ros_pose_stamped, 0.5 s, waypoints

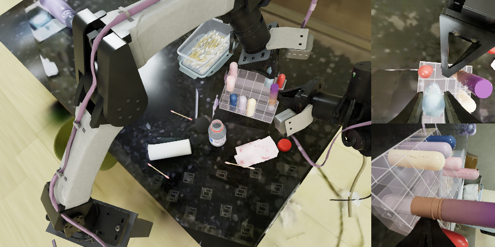R 395 -64 67, 40 83 -39, 19 34 92, 0. L 418 -32 126, 0 -47 -88, -100 4 -2, 19. Camera 52 -1 554, 39 26 -88, 28 -95 -15
right_pose: {position: {x: 0.3952, y: -0.0636, z: 0.0670}, orientation: {x: 0.196, y: 0.809, z: 0.541, w: 0.114}}
right_gripper: {position: 0.0000}
left_pose: {position: {x: 0.4183, y: -0.0317, z: 0.1260}, orientation: {x: 0.671, y: -0.701, z: 0.175, w: 0.167}}
left_gripper: {position: 0.0194}

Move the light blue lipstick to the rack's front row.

right_pose: {position: {x: 0.3865, y: -0.0725, z: 0.0418}, orientation: {x: 0.233, y: 0.822, z: 0.511, w: 0.089}}
left_pose: {position: {x: 0.3714, y: -0.0230, z: 0.1201}, orientation: {x: 0.648, y: -0.726, z: 0.137, w: 0.186}}
left_gripper: {position: 0.0061}
